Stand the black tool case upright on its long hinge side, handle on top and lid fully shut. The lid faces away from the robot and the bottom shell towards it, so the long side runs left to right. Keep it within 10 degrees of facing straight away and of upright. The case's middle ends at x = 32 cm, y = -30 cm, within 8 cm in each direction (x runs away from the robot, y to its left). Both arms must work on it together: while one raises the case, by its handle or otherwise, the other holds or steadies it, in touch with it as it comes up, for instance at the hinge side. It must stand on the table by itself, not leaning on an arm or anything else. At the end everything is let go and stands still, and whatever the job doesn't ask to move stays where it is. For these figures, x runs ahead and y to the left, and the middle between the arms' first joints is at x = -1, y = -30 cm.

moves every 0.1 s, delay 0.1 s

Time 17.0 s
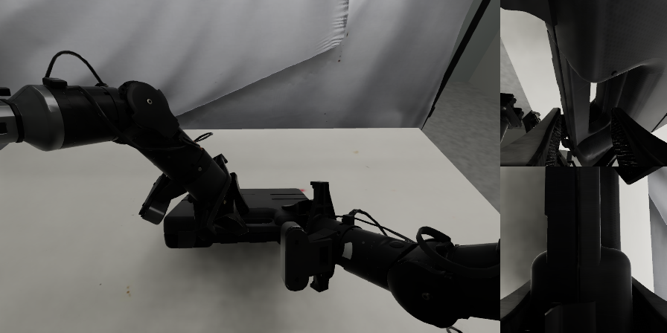C542 R517594313451559565502427568053 L498583308551586491502509600038

R498467497487496498490 L479502474501497508509
R499466498487497499490 L479505478499497508509
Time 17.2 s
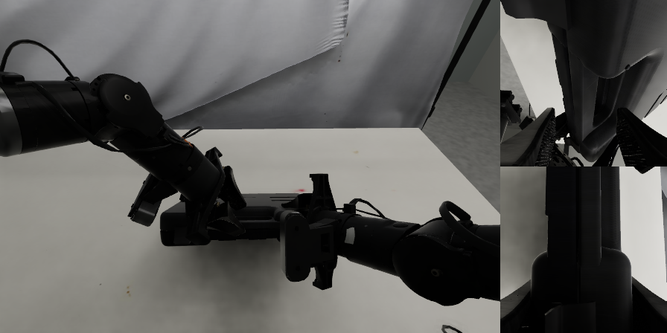C542 R517591312451565558501434575053 L497579306552585498501502600046

R499465499487497499490 L479507481498497508505
R499467501487497500490 L481509484496497508505
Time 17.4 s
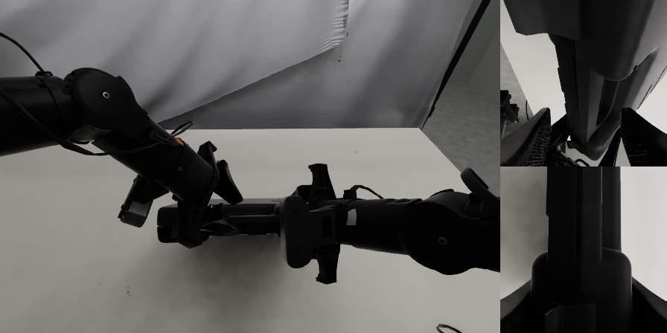C542 R517588311452571551499442581053 L496575306553585504501495600051

R499468503487497500490 L484511486494497509500
R498469505487497501490 L486513489493497510500
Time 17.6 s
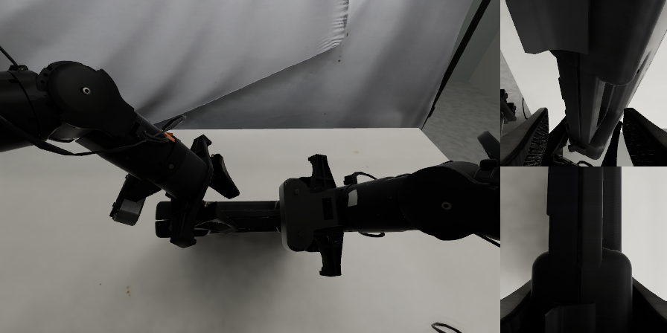C542 R517585310453577543499451587053 L495573305554584508501490600054

R497471506487498501490 L487514491493497510500
R496473511487497501490 L487513497494497510500
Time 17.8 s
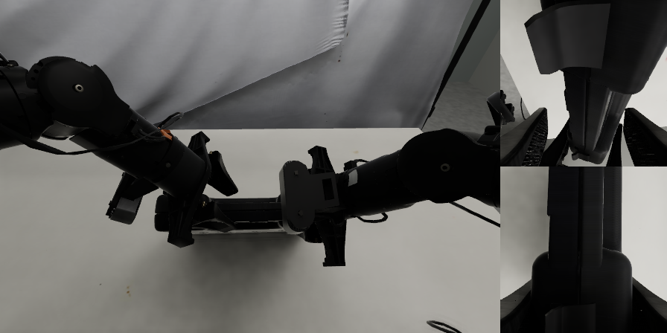C542 R518582311454582533499462593053 L494571306553584510500488599055

R496475514487497501490 L487514502494497510500
R497477518487497501490 L488517507493497511500
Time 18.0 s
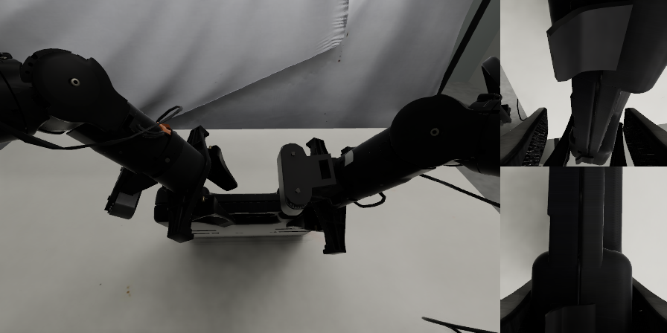C542 R517580313455586525500471596053 L494569308553584513501484599055

R497479520486497502490 L487520511492497511500
R497481523486496502490 L487526516490497512500
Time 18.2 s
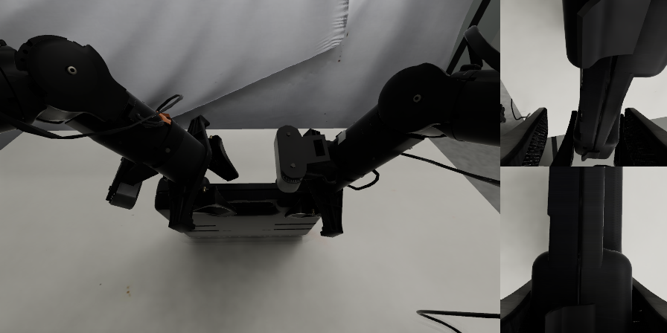C542 R517579315456587520500478598053 L495567310553584515501481598055

R498483525486496503490 L486529519489497512500
R498485517491496503490 L486530511488497511500
